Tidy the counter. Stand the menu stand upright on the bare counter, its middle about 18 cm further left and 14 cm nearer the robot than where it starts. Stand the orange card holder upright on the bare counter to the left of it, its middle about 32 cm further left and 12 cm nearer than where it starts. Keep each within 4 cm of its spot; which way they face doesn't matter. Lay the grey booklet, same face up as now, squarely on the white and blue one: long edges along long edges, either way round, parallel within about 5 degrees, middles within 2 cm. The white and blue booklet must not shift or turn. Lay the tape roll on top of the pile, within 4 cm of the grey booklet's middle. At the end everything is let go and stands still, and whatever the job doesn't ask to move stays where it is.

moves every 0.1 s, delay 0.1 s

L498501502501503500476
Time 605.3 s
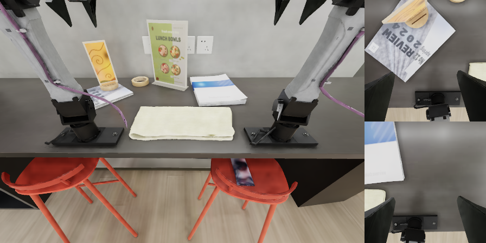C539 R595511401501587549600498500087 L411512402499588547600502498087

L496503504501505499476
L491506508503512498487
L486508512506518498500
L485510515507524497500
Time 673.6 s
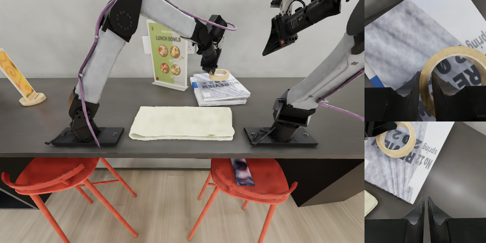C539 R582535398456560567584501554005 L539565427538563568588497453016

L492528506498500505490
L491530506497500506490
L490530505497499506490
L490529504497499506490
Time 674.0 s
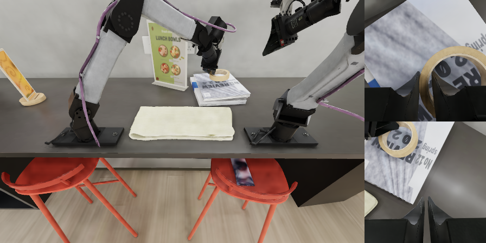C539 R582535398456560567584501554005 L540566428539562568588496453016

L490526504497499506490
L490524504498499506490
L490524504498499506490
L491521503498500505490
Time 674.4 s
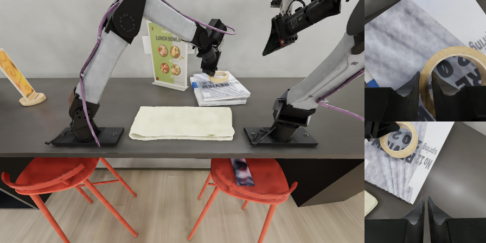C539 R582535398456560567584501554005 L539568428538563568588497453016

L493514502499500504490
L495508500
L497506498
L498506498
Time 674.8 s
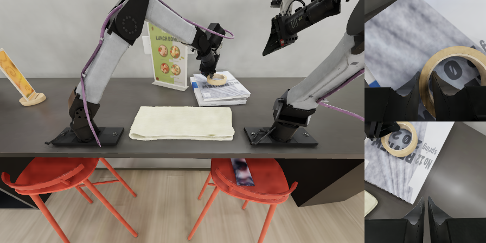C539 R582535398456560567584501554005 L538572429536565567589499453016

L498505498
L498504498
L499503498
hold
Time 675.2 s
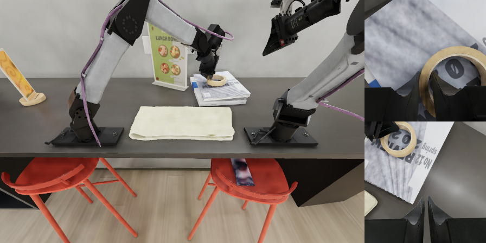C539 R582535398457560567584500554005 L537573429535565567588500453016

hold
hold
R500501500500500500540 L499499501500499500519
R500502501500499500540 L497500503500499500519
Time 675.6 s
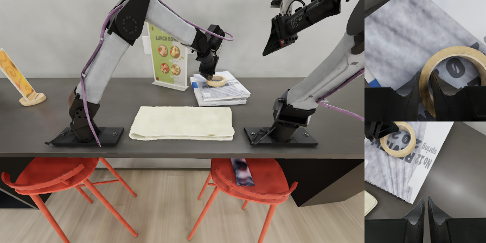C539 R582535398457560567584500554005 L537573429535566567588500453016

R500508506499494499540 L497497503500499500515
R500513510499489498527 L498494503
R500519515499482496518 L497483501
R499521518500477495505 L497472500
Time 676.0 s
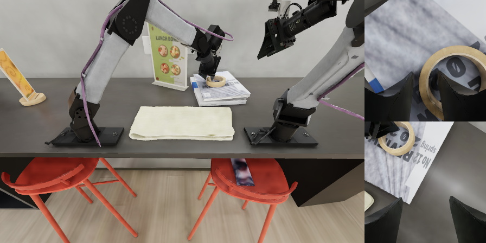C539 R583537400455562564582501557065 L537574429535566566588500453033

R498522518500474495500 L493462490
R496521518501473495500 L490455481503499497500
R495513513503479497500 L491454481504499495500
R495510512504481498500 L490455475504499494500
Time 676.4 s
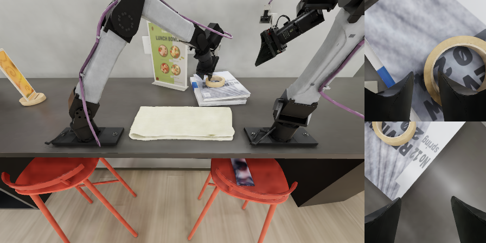C539 R584547407446569548567500575070 L532571425531569565589503454033

R495510511503482498500 L488463466503499495500
R496513513502481498500 L486468461502499495500
R495511508502485499500 L493470472503498494500
R496510508502485499500 L491469474503498493500
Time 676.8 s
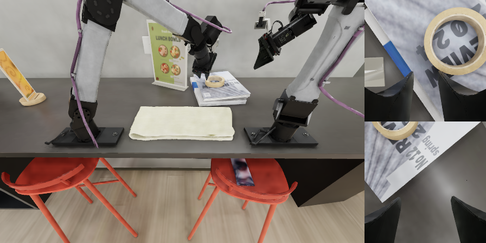C539 R585551411441571539553498585070 L527566415531569565588504453033

R496510510501484499500 L487470471503498494500
R496515513500482499500 L483469464502498494500
R496512508501487500500 L491469474503498494500
R497513508501486499500 L484470479502496494500
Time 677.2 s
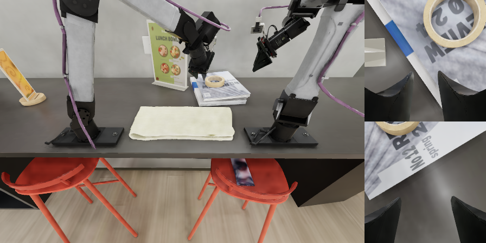C539 R585555415438572530540497592070 L522562406532568566588504453033

R497514510500484498500 L473473481501495495500
R498518511499483498500 L470474480501495496500
R497522509499483497500 L469469487502494495500
R497521509500482497500 L465470493501493495500
